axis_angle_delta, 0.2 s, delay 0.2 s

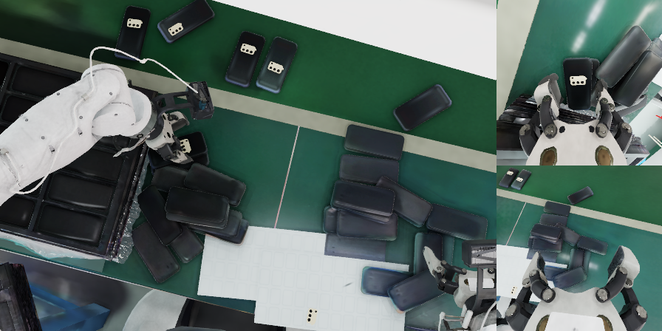R 354 -349 163, 78 22 -58, 27 -96 0, 120. L 436 188 29, -1 -41 -91, -84 -50 23, 65. Camera 237 2 1148, 17 4 -99, 24 -97 0

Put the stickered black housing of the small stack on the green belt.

left position: -0.3 0.0 -1.2; rotation: 0.26 -0.88 0.41 4.0; gripper: 6.5
